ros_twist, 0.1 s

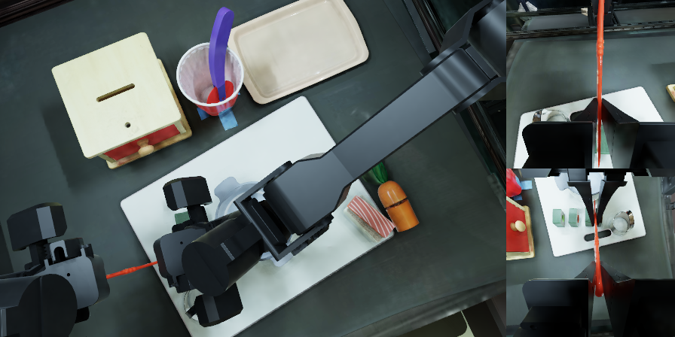R 72 -199 164, 5 35 -94, 99 -13 1, 3. L 85 -117 98, -8 -74 -66, -99 13 -2, 2. Camera 104 -3 704, -15 7 -99, 41 91 0

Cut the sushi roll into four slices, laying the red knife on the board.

right_twist: {linear: {x: -0.006, y: 0.003, z: -0.033}, angular: {x: 0.00, y: -0.03, z: 0.01}}
right_gripper: {position: 0.000}
left_twist: {linear: {x: -0.006, y: 0.005, z: -0.035}, angular: {x: 0.00, y: 0.00, z: 0.00}}
left_gripper: {position: 0.000}
